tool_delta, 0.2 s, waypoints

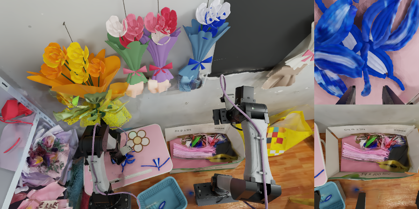R 299 684 396, -4 90 44, 100 0 8, 90. L -280 1114 322, 0 100 -3, 70 -2 -72, 25. Camera 1455, -2 82 57, 100 3 0

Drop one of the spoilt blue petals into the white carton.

R500500500 L500499507501502501499
